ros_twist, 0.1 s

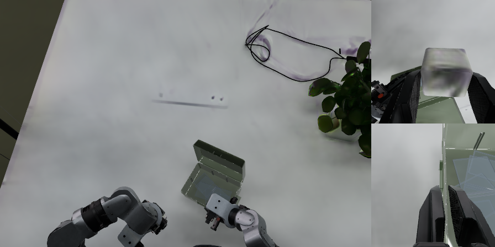R 237 -12 71, 30 65 -70, 92 -40 3, 8. L 177 132 192, 16 -12 -98, 63 78 1, 43. Camera 60 55 1057, 42 3 -91, 9 -100 2

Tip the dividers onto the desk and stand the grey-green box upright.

right_twist: {linear: {x: 0.073, y: -0.106, z: 0.048}, angular: {x: -0.57, y: 0.09, z: 0.37}}
right_gripper: {position: 0.000}
left_twist: {linear: {x: 0.000, y: 0.000, z: 0.000}, angular: {x: 0.00, y: 0.00, z: 0.00}}
left_gripper: {position: 0.027}
